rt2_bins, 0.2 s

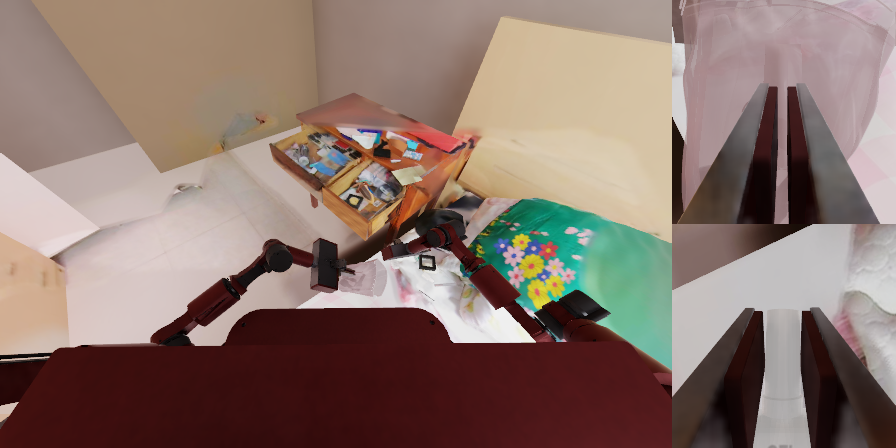R 589 -231 114, 33 23 -91, 25 -96 -15, 14. L 461 -46 219, 5 -79 -62, -100 0 -8, 3. Base. Camera 95 3 938, 63 0 -78, -1 -100 0

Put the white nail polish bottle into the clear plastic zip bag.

0 102 141 153 152 141 122 255 128 128 128 128 128 128 255 128 128 128
